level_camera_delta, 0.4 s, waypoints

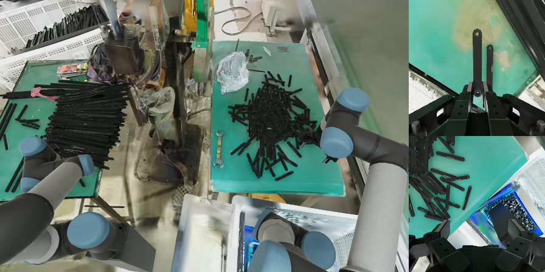R 410 787 432, 0 100 -3, 69 -2 -73, 85. L -591 1026 429, 0 100 0, 77 0 64, 12. Camera 1101, 1 84 54, 100 -1 0

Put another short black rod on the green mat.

L490548493500500500488
